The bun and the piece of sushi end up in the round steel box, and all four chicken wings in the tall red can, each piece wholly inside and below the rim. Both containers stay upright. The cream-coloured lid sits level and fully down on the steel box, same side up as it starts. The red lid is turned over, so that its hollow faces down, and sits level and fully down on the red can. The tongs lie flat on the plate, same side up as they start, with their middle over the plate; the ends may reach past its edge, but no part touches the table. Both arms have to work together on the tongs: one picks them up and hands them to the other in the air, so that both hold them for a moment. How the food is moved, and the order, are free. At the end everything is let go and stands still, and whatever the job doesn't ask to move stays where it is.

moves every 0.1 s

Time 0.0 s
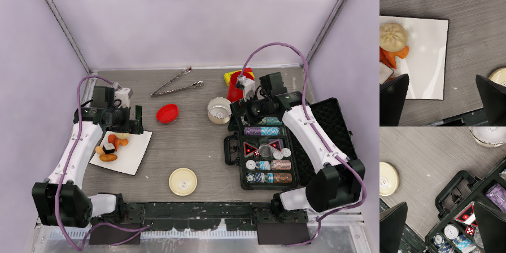C560 R535692365442574533572529563088 L438699365522584550597486479088

R493505495495503499460 L494502498502498501492
R486510491490505497460 L488504495504495502492
R472520479481513493460 L475508490508489505494
R459529469473518490475 L464506489515484507500
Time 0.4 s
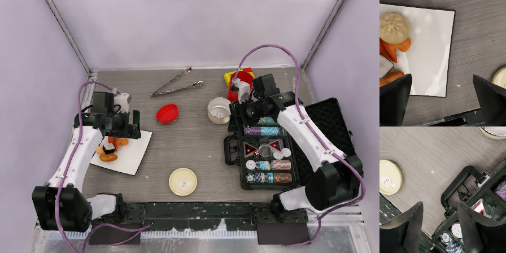C560 R530696361446580527575531558040 L434704361518585550598489484080

R452534459471528484479 L458505490519481509500
R451536454472535479490 L458504493520480509500
R453533451481542474500 L465502499517483508500
R455530451489546472500 L472500503514486507500
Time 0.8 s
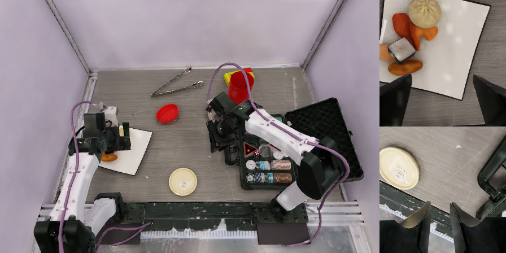C560 R513710343471595510591524533024 L423708355502578562600498499080

R460527452503548473500 L480497507512490505500
R464525454513549475500 L485495508510492503500
R472519462522544481500 L490493508508494502500
R476513470528540487500 L493492509507495501500
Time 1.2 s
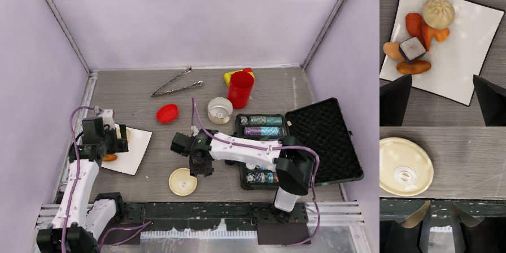C560 R500720323502598521600497503024 L420709355496575565600502505080

R484505484528532494500 L495492508506497500500
R489500494526526498500 L497493507506497500500
R493495502521519501500 L497493507505498500500
R496493506517514501500 L497493507505498500500
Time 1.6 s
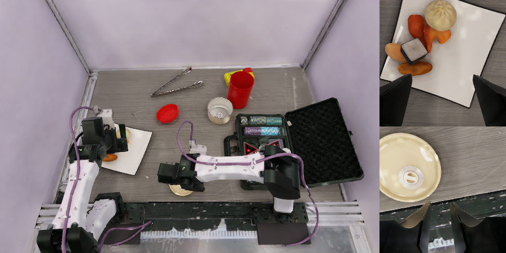C560 R496723317512592538598495483024 L419709355495574567600502506080

R498492509512510501500 L498493506504498500500
R498492508509506500500 L498494505503498500500
R499492507507504500500 L499496503
R499492507506503500500 L499497502
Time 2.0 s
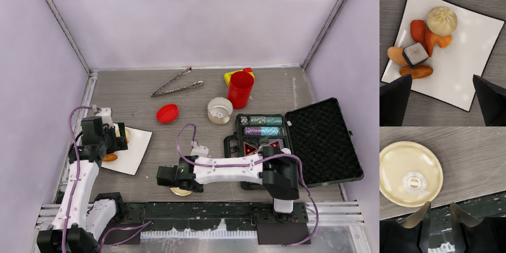C560 R496723318513590542597497477024 L419708357494572569600502508080

R500493506505502499500 L500498501
R500493505505501499500
R500494504504501499500
R501496503503500499500
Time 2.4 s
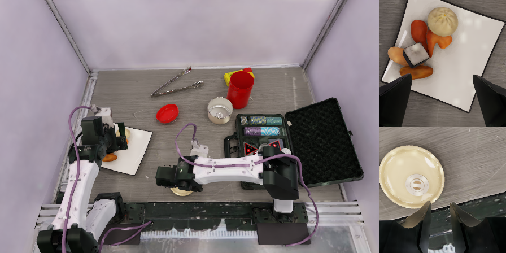C560 R496722319513588545597498475024 L419708357493572569600502508080

R501499502
hold
hold
hold
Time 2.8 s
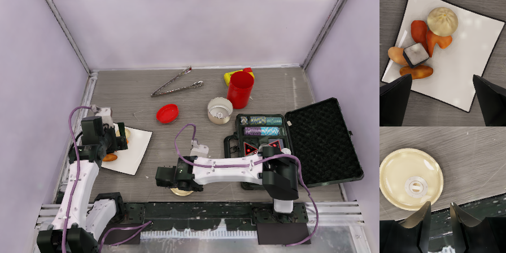C560 R496721320514588546597497475024 L419708357493572569600502508080

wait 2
L500503507500506500500
L500508514500510500500
L499517526501519500500
L500524536501527500500
L502527543503533500500
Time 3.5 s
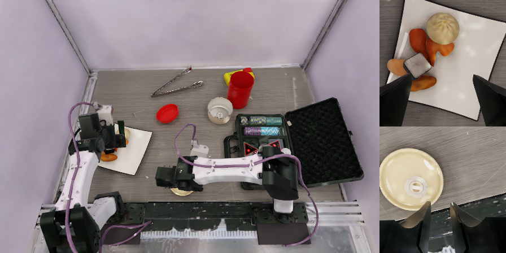C560 R496721320514588546597497475024 L417714363501575566600501497080

L505528546504537500500
L506523547506538500500
L506517549509538500500
L505519540509531500500
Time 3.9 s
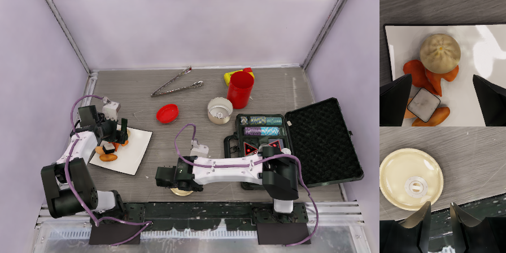C560 R496721320514588546597497475024 L417724375521576561595499468080

L506525529509525500500
L507526515507517499500
L506525508506512499500
L505522502504508499500
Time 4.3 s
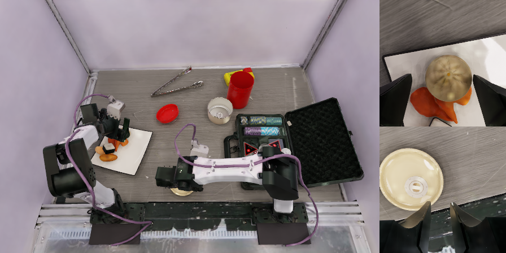C560 R496721320514588546597497475024 L417731381529573562590502456080

L506522496502506498500
L505517494501505498500
L506513493500504498500
L505510492500504498500
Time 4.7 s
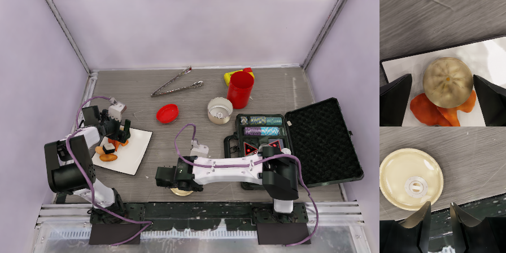C560 R496721320514588546597497475024 L417733382529572563589504454080

L506510492499504497500
L506511490498504497500
L506511490498504497500
L505510490497503497500
